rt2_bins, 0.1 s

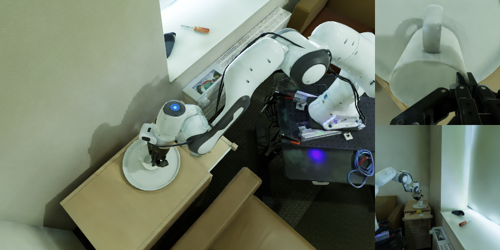R 765 315 291, 26 24 -93, -61 79 3, 7. Camera 602 620 1266, 3 -45 -89, -100 -8 0

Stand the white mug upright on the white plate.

0 128 128 128 128 128 128 255
